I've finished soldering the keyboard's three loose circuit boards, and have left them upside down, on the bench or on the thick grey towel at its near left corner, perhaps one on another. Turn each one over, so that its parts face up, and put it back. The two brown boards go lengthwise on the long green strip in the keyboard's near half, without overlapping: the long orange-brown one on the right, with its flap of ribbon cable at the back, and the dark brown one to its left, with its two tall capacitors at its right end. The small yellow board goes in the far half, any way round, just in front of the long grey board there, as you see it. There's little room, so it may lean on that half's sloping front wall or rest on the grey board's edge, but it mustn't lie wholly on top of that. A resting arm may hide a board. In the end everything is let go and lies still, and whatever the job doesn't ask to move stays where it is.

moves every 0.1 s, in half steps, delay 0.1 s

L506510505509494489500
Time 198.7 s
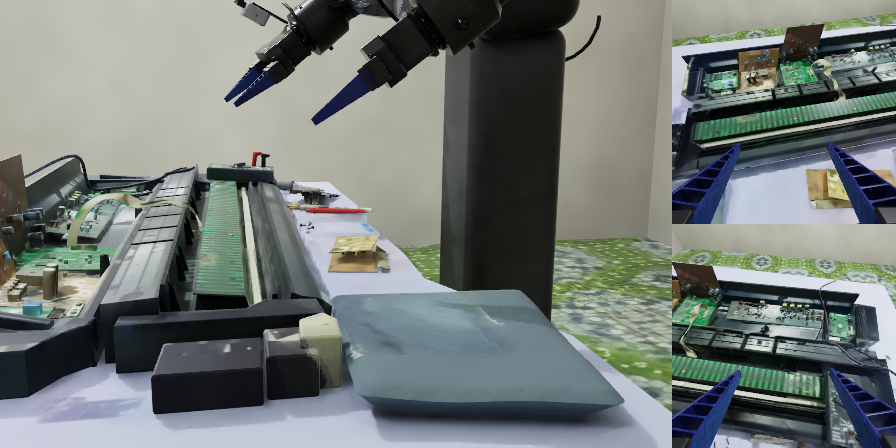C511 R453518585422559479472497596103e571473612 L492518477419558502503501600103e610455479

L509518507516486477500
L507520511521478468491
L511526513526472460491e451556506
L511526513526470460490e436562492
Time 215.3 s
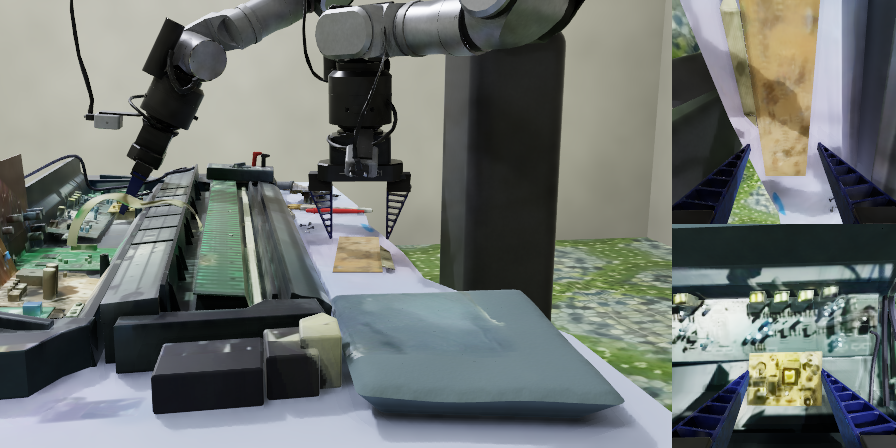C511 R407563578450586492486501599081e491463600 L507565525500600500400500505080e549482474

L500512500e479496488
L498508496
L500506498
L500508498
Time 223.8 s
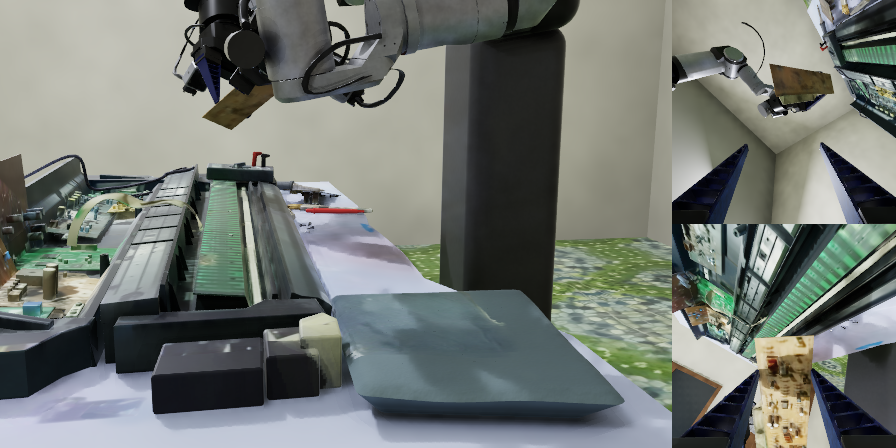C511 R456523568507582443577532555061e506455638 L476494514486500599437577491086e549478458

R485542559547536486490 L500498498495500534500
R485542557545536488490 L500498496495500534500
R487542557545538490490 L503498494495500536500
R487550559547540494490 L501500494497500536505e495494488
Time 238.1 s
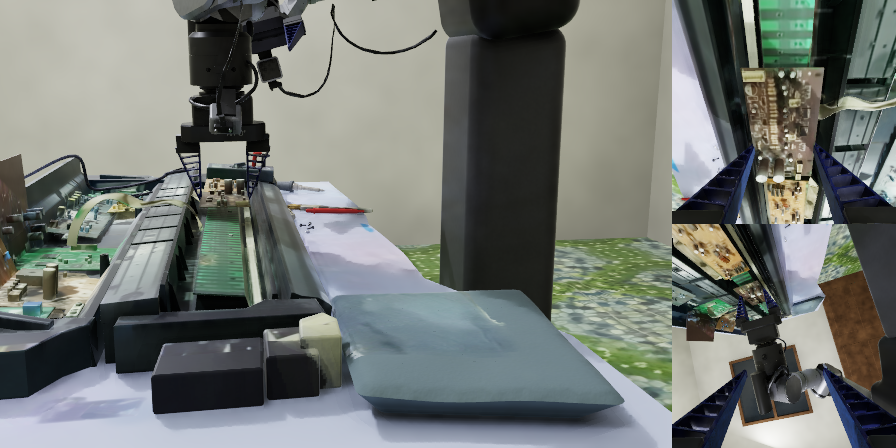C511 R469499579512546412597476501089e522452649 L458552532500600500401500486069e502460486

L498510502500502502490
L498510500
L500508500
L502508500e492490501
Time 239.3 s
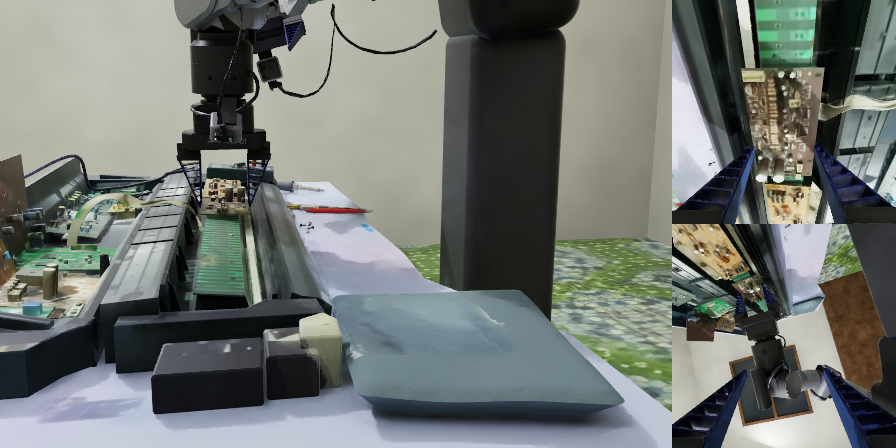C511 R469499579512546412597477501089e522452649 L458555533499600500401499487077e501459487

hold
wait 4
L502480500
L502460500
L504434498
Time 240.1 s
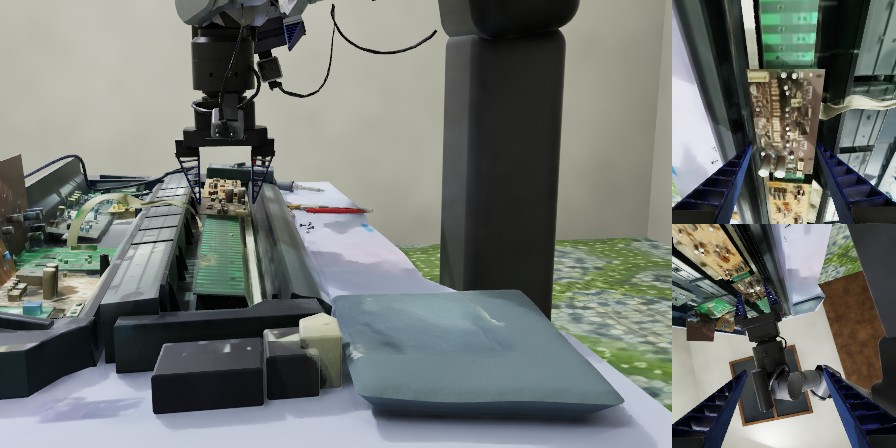C511 R469499579512546412597477501089e522452649 L459551532500600499401500486077e501458484

L510416499
L525404492
L539400487
L535424489
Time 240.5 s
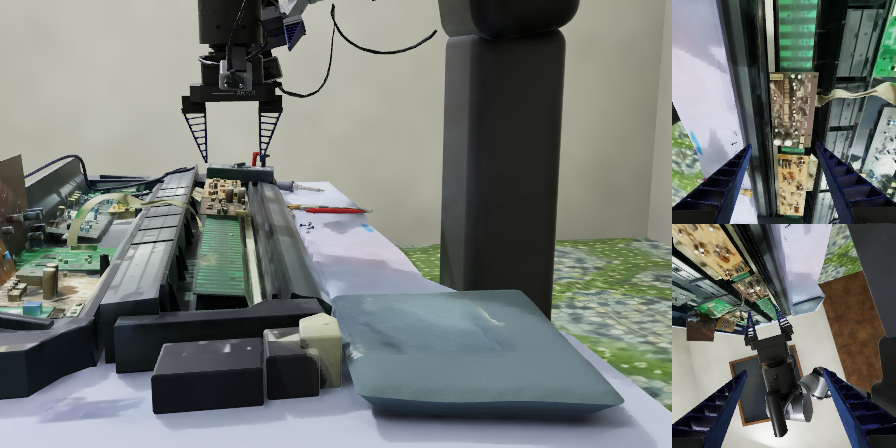C511 R469499579512546412597477501089e522452649 L464532530500600499401500486077e499455475

L525448494
L512476495
L502492498
hold
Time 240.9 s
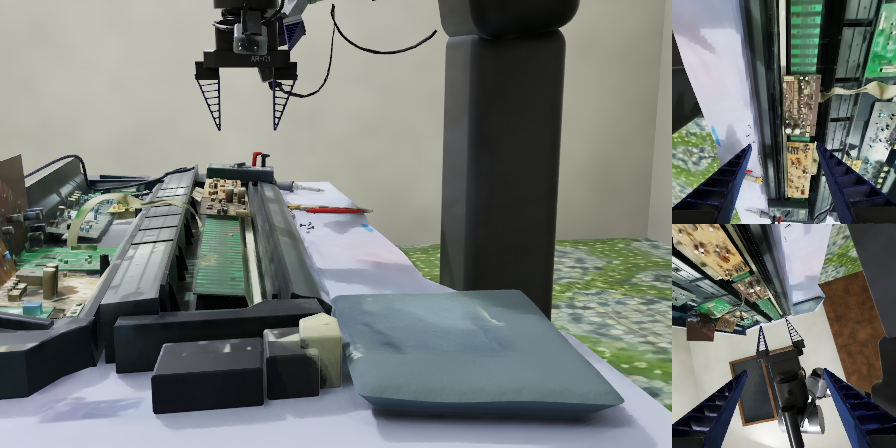C511 R469499579512546412597477501089e522452649 L467526529499600500401499487077e499453470

hold
hold
hold
hold
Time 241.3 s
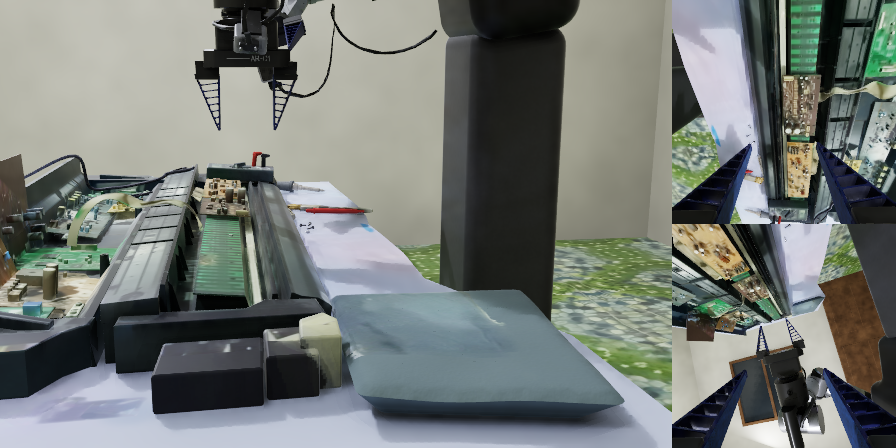C511 R469499579512546412597477501089e522452649 L467526529499600500401499487077e499453469

hold
hold
hold
hold
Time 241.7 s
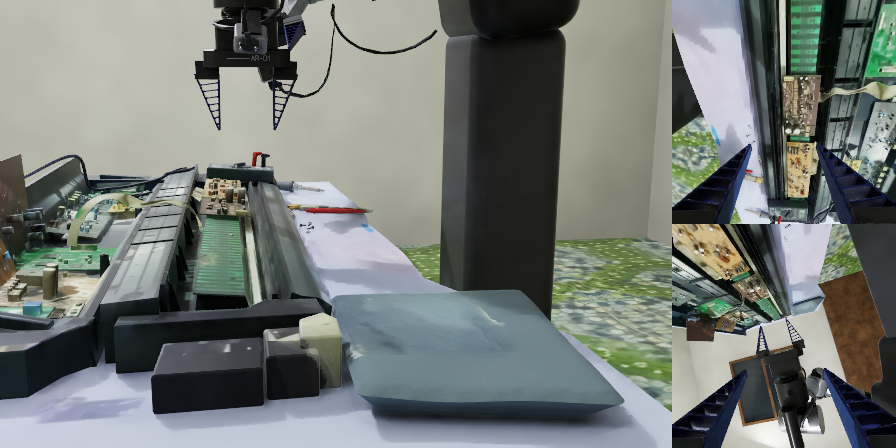C511 R469499579512546412597477501089e522452649 L467526529499600500401499487077e499453469

hold
hold
hold
hold
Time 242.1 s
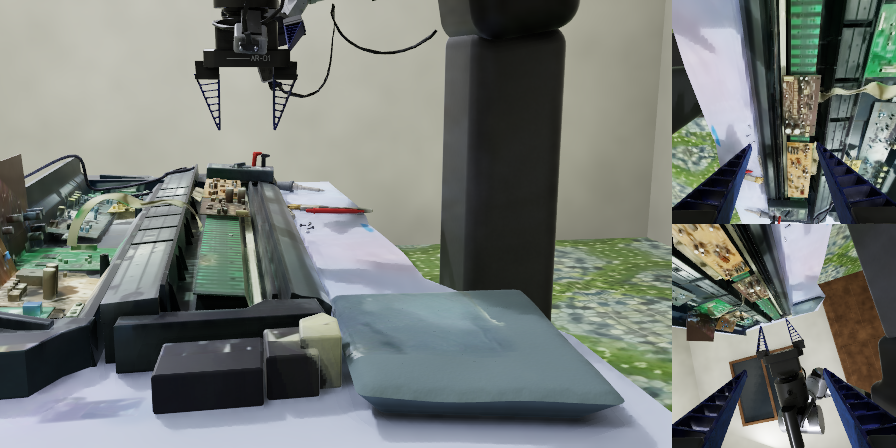C511 R469499579512546412597477501089e522452649 L467526529499600500401499487077e499453469

done
